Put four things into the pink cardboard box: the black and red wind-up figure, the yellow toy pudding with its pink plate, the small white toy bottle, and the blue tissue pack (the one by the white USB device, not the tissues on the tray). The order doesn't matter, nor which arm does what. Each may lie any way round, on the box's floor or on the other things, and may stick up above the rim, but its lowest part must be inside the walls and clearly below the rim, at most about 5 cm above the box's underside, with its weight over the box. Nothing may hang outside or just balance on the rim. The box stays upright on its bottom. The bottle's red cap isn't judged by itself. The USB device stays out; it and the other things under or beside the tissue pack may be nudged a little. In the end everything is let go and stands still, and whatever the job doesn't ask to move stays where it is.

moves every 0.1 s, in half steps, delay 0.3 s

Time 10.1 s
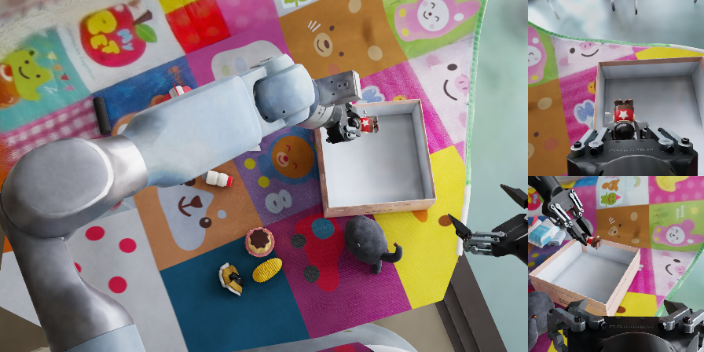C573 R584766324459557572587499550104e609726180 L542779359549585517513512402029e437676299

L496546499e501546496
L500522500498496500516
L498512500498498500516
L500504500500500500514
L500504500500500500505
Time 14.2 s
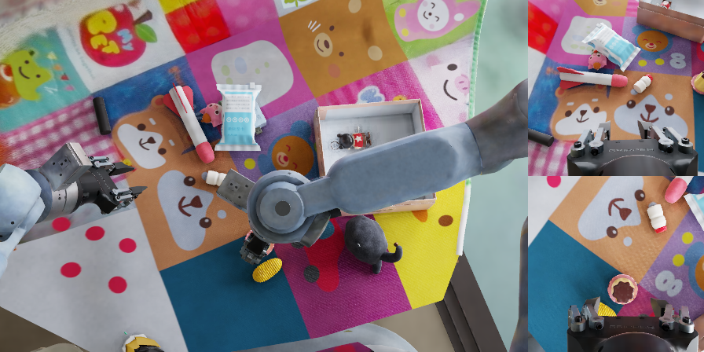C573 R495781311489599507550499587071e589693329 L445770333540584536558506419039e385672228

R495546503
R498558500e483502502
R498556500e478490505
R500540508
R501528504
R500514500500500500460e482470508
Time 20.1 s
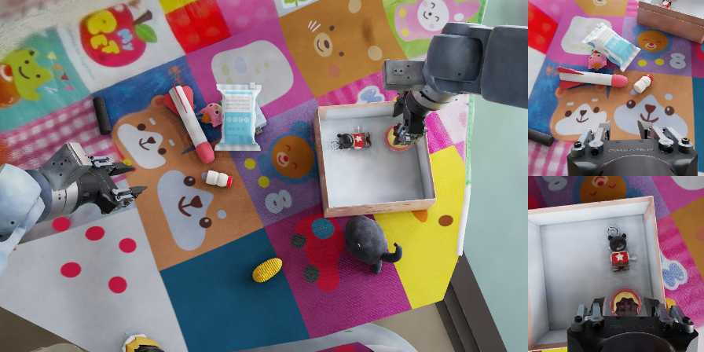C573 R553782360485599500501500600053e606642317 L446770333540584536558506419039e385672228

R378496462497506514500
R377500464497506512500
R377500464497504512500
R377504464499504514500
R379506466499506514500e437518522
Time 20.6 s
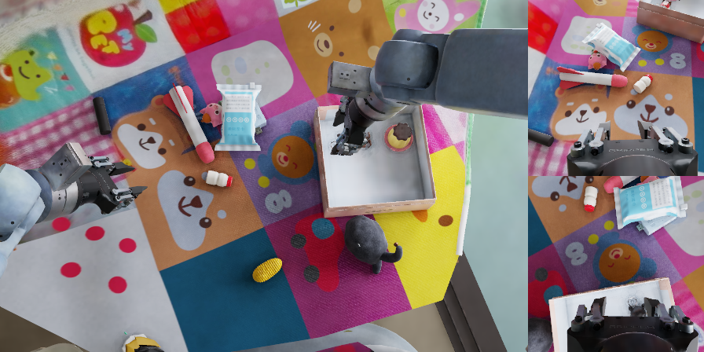C573 R523775352473596500509503600053e600642319 L446770333540584536558506419039e385672228

R379514464497506514500e428522524
R380520471497506512500
R404536481497506512500
R423544487500504510500
R464532497499504504500
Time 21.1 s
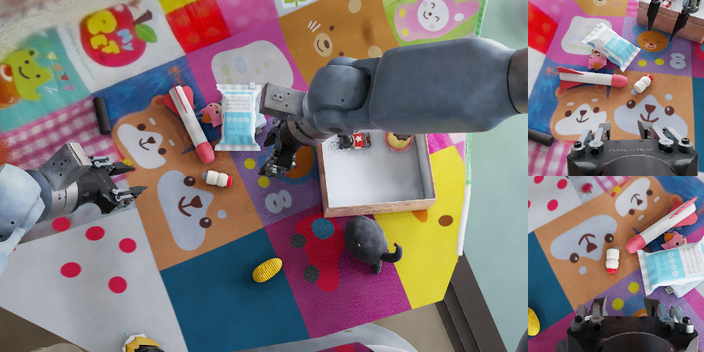C573 R492777343461592500514506599053e586647325 L446770333540584536558506419039e385672228

R486510499
R499498506
hold
hold
hold
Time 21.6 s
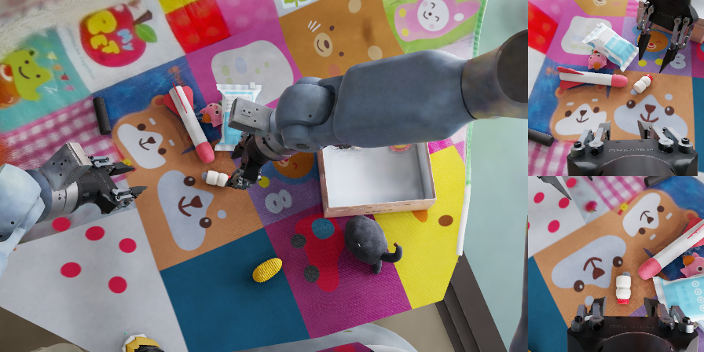C573 R480784341457590500516508598053e578656328 L446770333540584536558506419039e385672228

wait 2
R489520502
R479542501
R476554496
R477552501
R483540502e492546508
R489528502e501540506
R494514501500502502460
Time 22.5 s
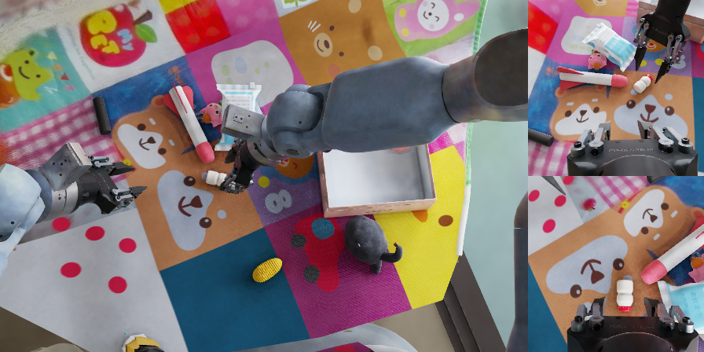C573 R476791340456590499516509598053e574661330 L446770333540584536558506419039e385672228

R497506503502500500460
R500502502500500500460
R500502502500500500476
R500502500500500500479
R500502500500500500479
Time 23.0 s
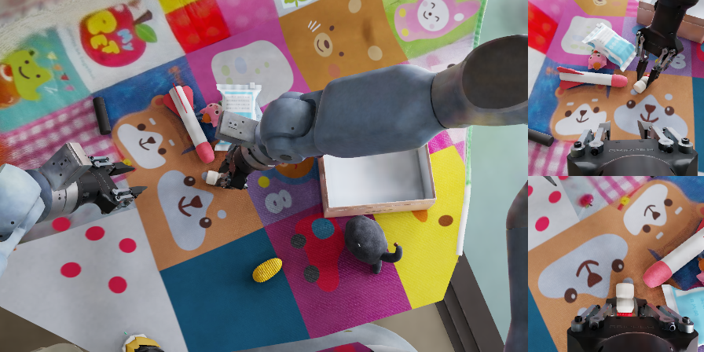C573 R474796341456590500516508598022e573667331 L446770333540584536558506419039e385672228

R504470499500500500480
R506436499
R531406501502518500490
R558396498500534500490
R595422490498540500490
R610446490500542500490
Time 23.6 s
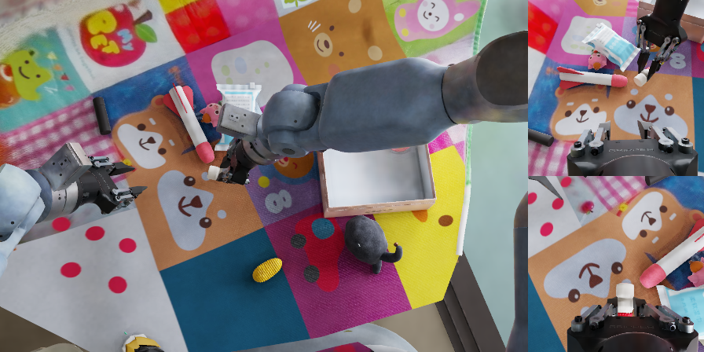C573 R476787342456590502520508598021e578662329 L446770333540584536558506419039e385672228

R627478484498544500490
R629492484498542500490
R633504485498542500490
R628504488500544500490e624534440
R610512488498538500490e606546444
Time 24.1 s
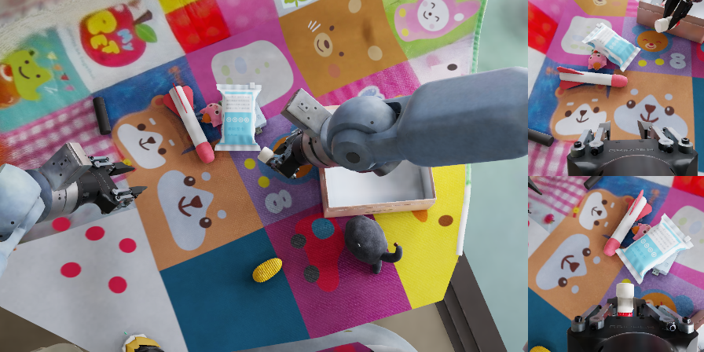C573 R503772343460590519556508582021e605652321 L446770333540584536558506419039e385672228

R588520484498532501490
R547514491498518500490
R515508489
hold
hold
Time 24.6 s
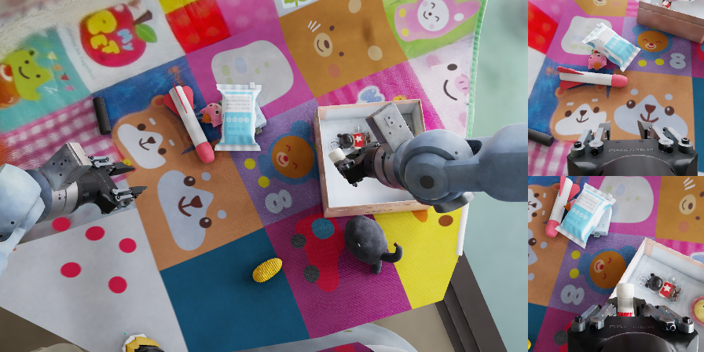C573 R531774342469590531581508558021e629658309 L446770333540584536558506419039e385672228

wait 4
R498532500
R500564500
R504586499
R506588499e484558523
R506566501e493550513
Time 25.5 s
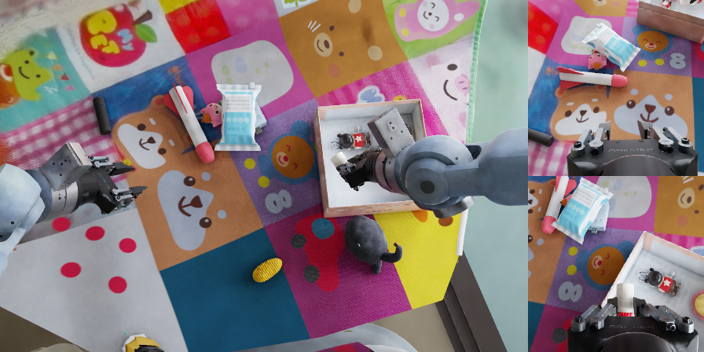C573 R531778342469590531581508558021e628660310 L446770333540584536558506419039e385672228

R506544501
R501520506502500500516
R500510502500500500516
R502504500500500500513
hold
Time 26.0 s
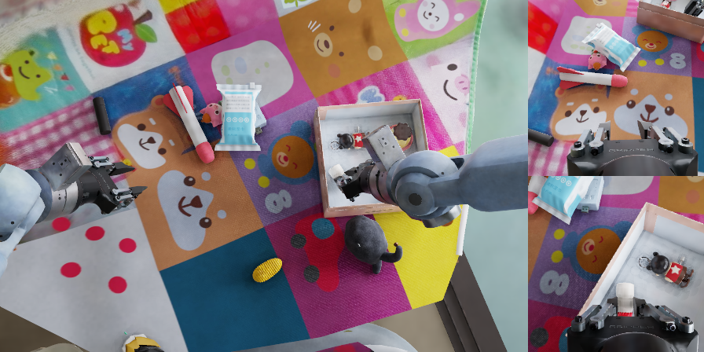C573 R532794341469590531581508558021e625670314 L446770333540584536558506419039e385672228

hold
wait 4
R501472502
R500444502
R489406503498510501507
R483388504496520501507e527474474
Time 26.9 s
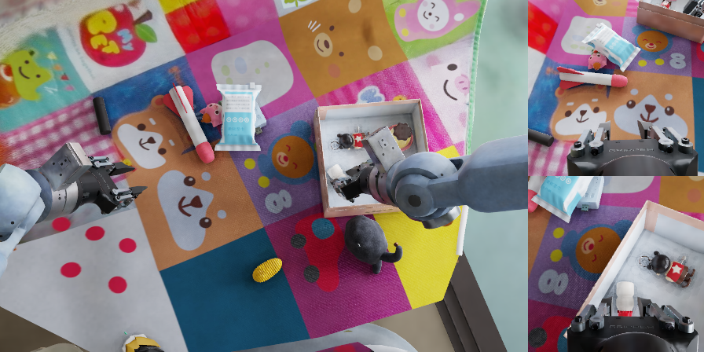C573 R532794341469590531581508558035e625670314 L446770333540584536558506419039e385672228

R447396522495522503518e486482507
R418418532493524502515
R399450550496526501524
R391474558496526501517
R392494556492526498524e395548559
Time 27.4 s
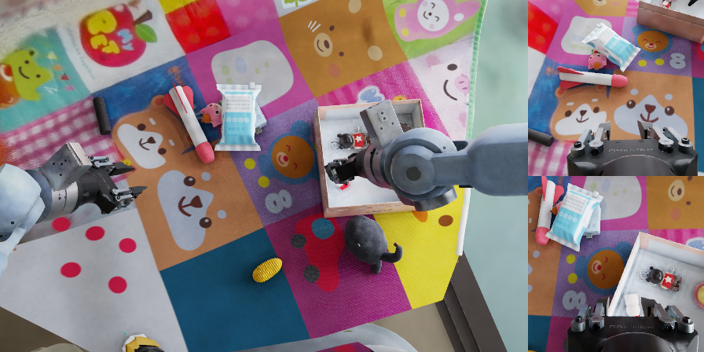C573 R527773343474592530589511544048e625665313 L446770333540584536558506419039e385672228

R391498558494528499517e399572550
R393518552491530502524
R395530553491528502517
R428546550494524501514e422588516
R455556541494522501506e450604504
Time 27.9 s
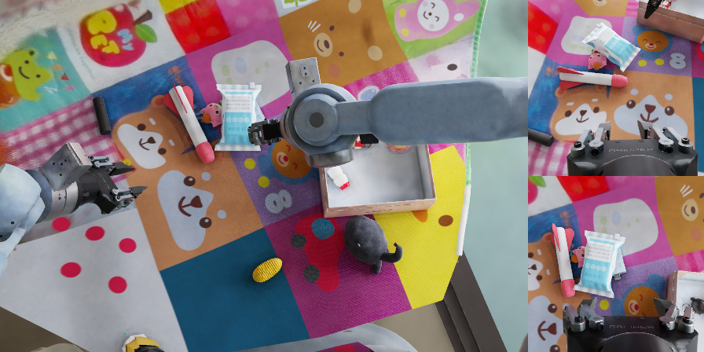C573 R501769355482594530597512521083e600671327 L446770333540584536558506419039e385672228

R484544515494514501500
R491512504
R497496503
hold
hold
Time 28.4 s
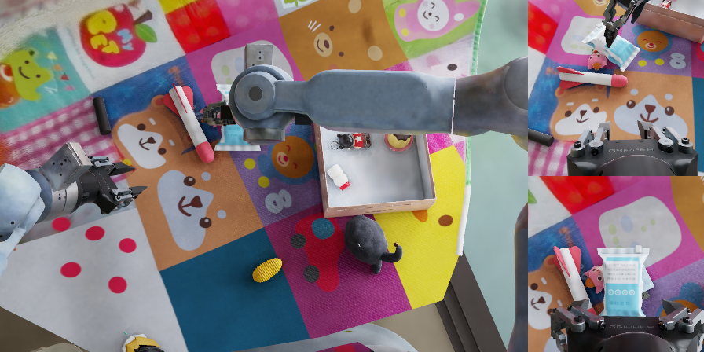C573 R488779363486595527599513504099e583686330 L446770333540584536558506419039e385672228

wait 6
R497522505
R493544511
R496560509e490568489
R495558511e493576488
R495546503
R495528503
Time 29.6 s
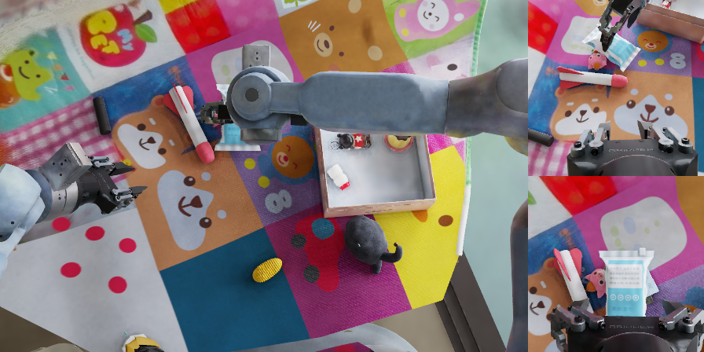C573 R486783366486595529599513505099e582689330 L446770333540584536558506419039e385672228

R497514503500500500460
R500510500498500500460e502526492
R500506498498500500460e504524493
R501506496498500501460
R503504497500500500460
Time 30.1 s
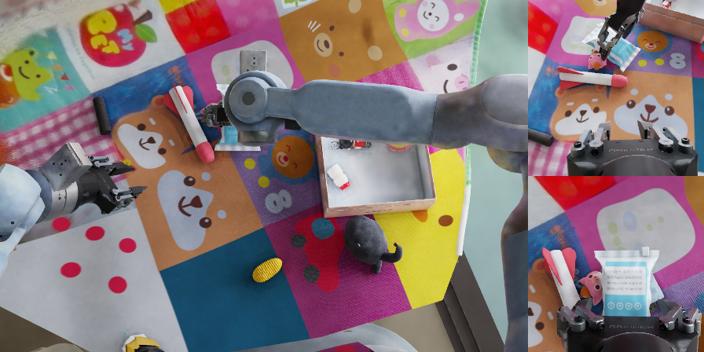C573 R485791367487595528599513504083e580698328 L446770333540584536558506419039e385672228

R503504497500500500460
R503504497
R503506497
R503506497
R503504497
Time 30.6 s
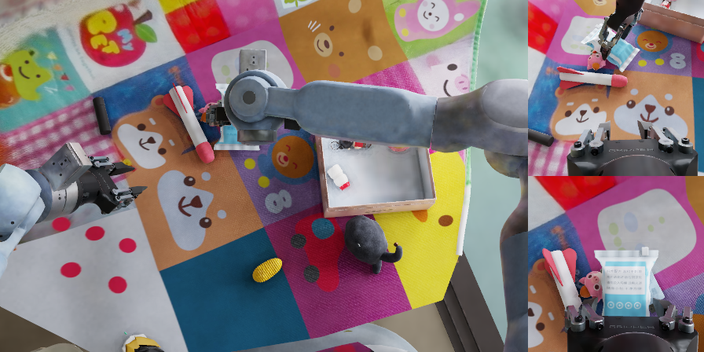C573 R485791368486595528599513504077e581701328 L446770333540584536558506419039e385672228

R503504497
R503504497
R503504497
R503504497
R503504497
R503504497
R500504498
hold
R505472497498498500490
R509442496498496500490
R526418494500472498490
R542416488500450498490e571462497
R566436481499444498490e589466489
R572452474499444498490
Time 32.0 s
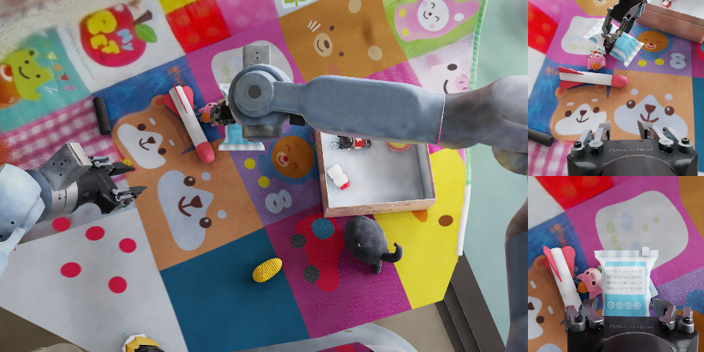C573 R488785366486596525599512509077e585698328 L446770333540584536558506419039e385672228

R581468472499444496490
R584480469499444496490
R590488470499444494490
R610486477502440490490e461234466
R629490478501436488490e476302455
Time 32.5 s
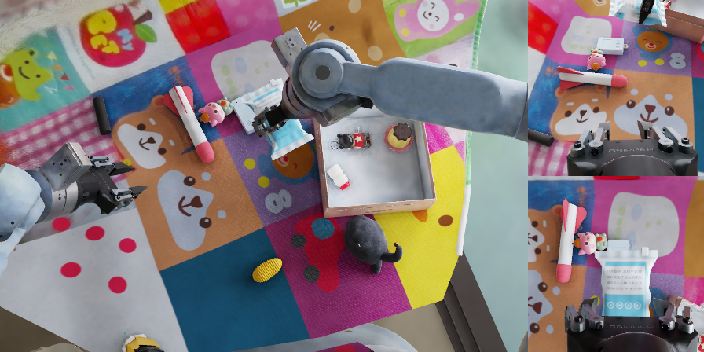C573 R504774359478597514582511556077e604684325 L446770333540584536558506419039e385672228

R634490473499434487490e501372453
R627492467497436489490e526428459
R605496468498444493490
R590498470499446496490
R588498470497446495490e504458474
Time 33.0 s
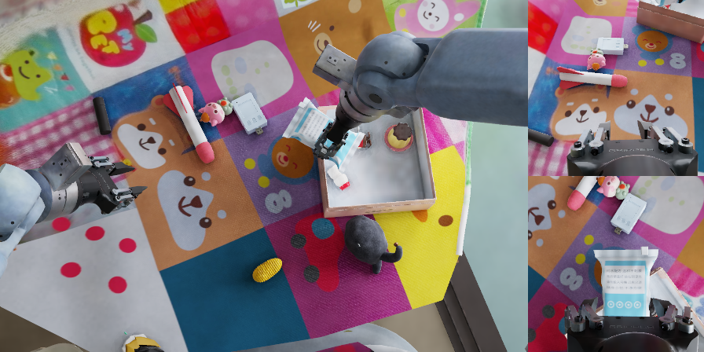C573 R527773352480598501543508590077e602643319 L446770333540584536558506419039e385672228

R579506472497450495490e488458483
R576512477499452494490
R543508486499474496490
R509498498500494498490
R495494505
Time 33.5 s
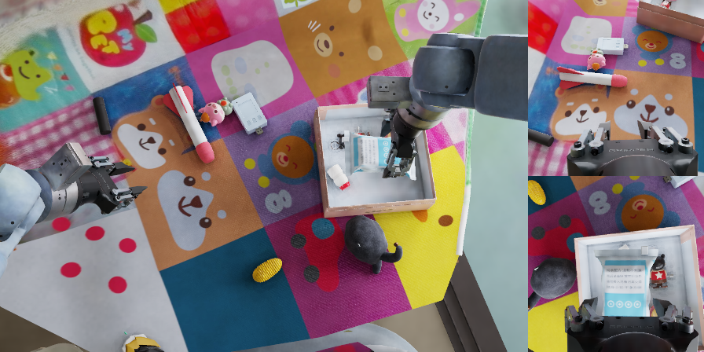C573 R549775343487599491494509599077e607634312 L446770333540584536558506419039e385672228

R495496503
R495496503
R495496505
R497496505
R497496505
R497496505
R497496505
R497496505
R497496503
R497498503
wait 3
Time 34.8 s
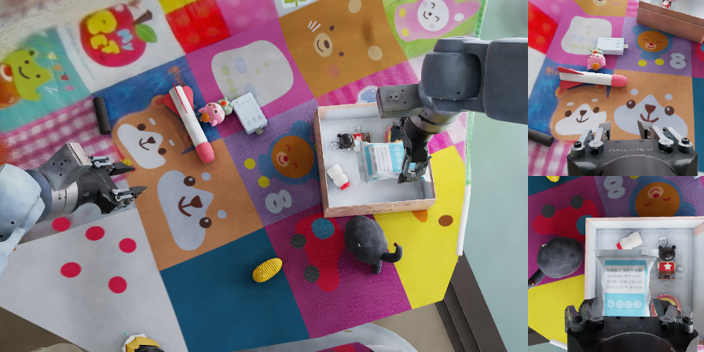C573 R552775342489599490488509599077e606634312 L446770333540584536558506419039e385672228

R498532501
R498564501
R503584495
R502582499
R500560498
R500540500
R500518502500500500514
R502508500500500500512
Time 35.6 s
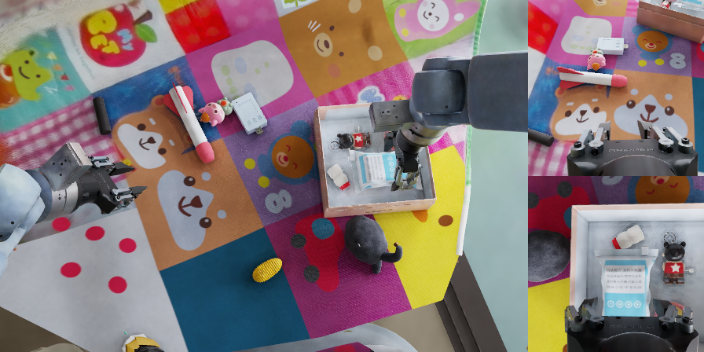C573 R552791342489599490487509599077e603643318 L446770333540584536558506419039e385672228

R500502502500500500510
hold
hold
hold
hold
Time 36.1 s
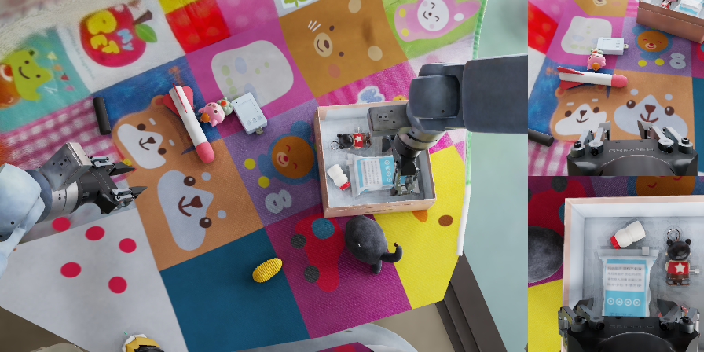C573 R552795342489599490487509599087e602646320 L446770333540584536558506419039e385672228

R500476500
R500452500
R500422502
R502408499
R514402503
R530404505
R543426510
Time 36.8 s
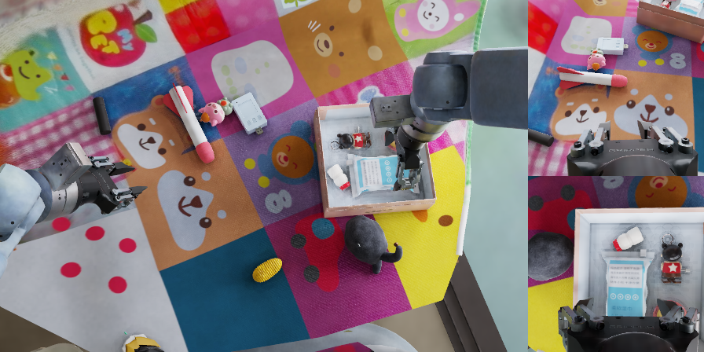C573 R552784342489599489487509599087e604639316 L446770333540584536558506419039e385672228

R546448513
R532476506
R512492503
hold
hold
